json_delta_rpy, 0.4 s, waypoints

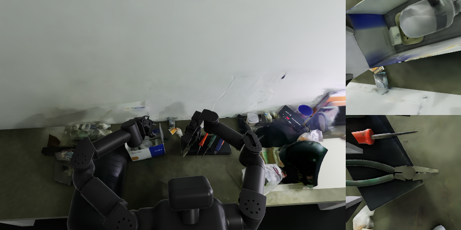R 529 -84 122, 3 5 -100, 54 84 5, 64. L 537 159 216, 29 -34 -89, 94 -4 33, 57. Camera -102 43 1290, 57 -1 -82, -5 -100 -2

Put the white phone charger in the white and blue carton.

{"done": true}
